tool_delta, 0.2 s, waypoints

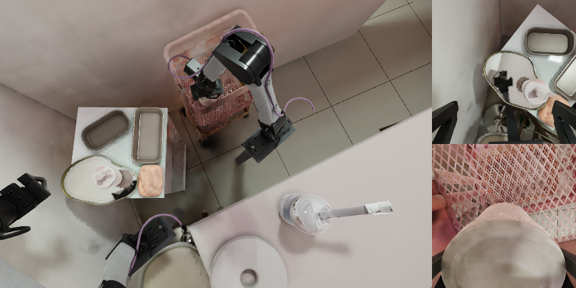R -10 939 414, -3 98 17, 96 -1 27, 85. L -442 547 -22, -27 89 36, 78 -1 62, 90. Camera 969, 3 98 18, 100 -3 0

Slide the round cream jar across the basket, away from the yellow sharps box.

R497498502500500500495 L500500500
